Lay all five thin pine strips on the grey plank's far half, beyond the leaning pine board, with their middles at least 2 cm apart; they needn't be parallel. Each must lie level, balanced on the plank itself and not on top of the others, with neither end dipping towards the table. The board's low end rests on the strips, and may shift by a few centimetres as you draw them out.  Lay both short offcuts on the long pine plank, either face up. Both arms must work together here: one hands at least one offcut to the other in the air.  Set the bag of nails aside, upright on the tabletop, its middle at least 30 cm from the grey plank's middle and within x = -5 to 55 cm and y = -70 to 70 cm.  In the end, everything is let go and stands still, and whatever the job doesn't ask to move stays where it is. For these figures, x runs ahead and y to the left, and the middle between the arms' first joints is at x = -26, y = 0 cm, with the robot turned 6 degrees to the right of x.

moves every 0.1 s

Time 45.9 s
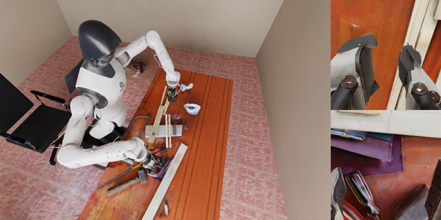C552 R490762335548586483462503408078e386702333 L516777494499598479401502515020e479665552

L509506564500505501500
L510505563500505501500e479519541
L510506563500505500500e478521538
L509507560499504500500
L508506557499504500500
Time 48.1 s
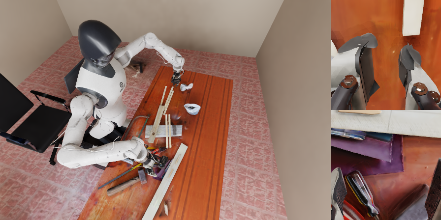C552 R490762335548586483462503408078e386702333 L528789555495598479405502531020e471677568

L503512515
L499511505
L497506491
L496502485
L494500480
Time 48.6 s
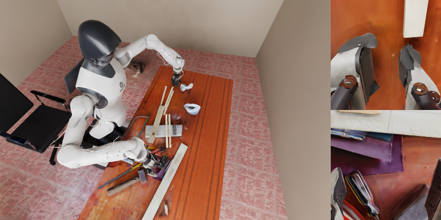C552 R490762335548586483462503408078e386702333 L527792555495598480405501531020e474678566

L494500480e503491495
L494500480e504490493
L493500482
L493500481
L493499480
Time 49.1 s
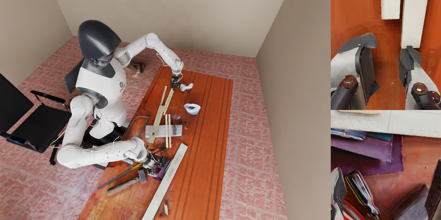C552 R490762335548586483462503408078e386702333 L525792546495598480405501531020e474675564

L493499479
L493500479e504492492
L494500479e505491491
L493500482
L494500483
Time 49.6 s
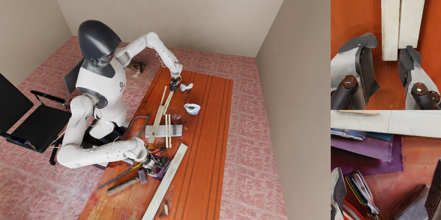C552 R490762335548586483462503408078e386702333 L522792537495598480405501531020e475672562

L494500483
L496500489499501500481
L497500495499501500481
L499500498500500500489
L499499498500500500489e502497496
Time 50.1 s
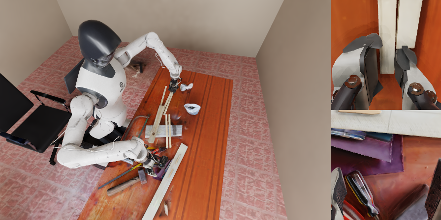C552 R490762335548586483462503408078e386702333 L521792533495598480405501531012e476672561

L500499499500500500489
L500500499
hold
hold
hold
hold
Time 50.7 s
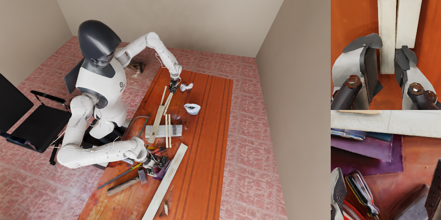C552 R490762335548586483462503408078e386702333 L520792533495598480405501531012e476671561

hold
L506496505
L511493510
L511477511
L507462507
L504464484499498499490
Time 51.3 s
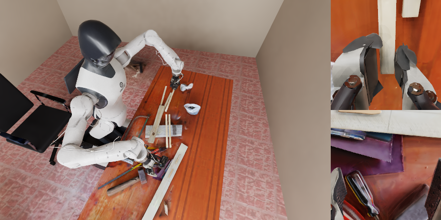C552 R490762335548586483462503408078e386702333 L524782535495598480405501530012e474667561

L500474466500496499490e500477488
L493487447500495500490e509480475
L493496439501494500490
L489501435500494501490
L490502435500494501490
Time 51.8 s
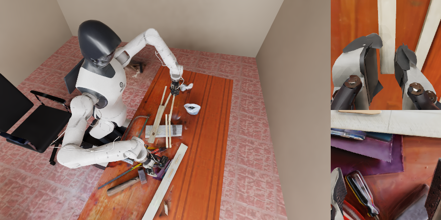C552 R490762335548586483462503408078e386702333 L522777507498598479401502516012e479659549

L489503435500494501490
L490503434501494500490e513507471
L489502434501494500490e513511472
L489501431499494501490
L492506434499495500490
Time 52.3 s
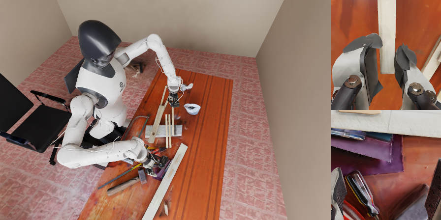C552 R490762335548586483462503408078e386702333 L518778474501598479400501503012e485662532

L495510438500496500490
L496514452e509523470
L499515463e507524479
L499514481
L498511491
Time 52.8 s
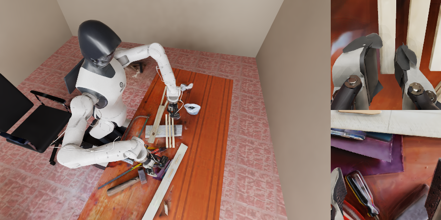C552 R490762335548586483462503408078e386702333 L517784455501598479400501501012e489670519

L500506499
L500503499
hold
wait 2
L500500500500500500514
L500500500500500500508
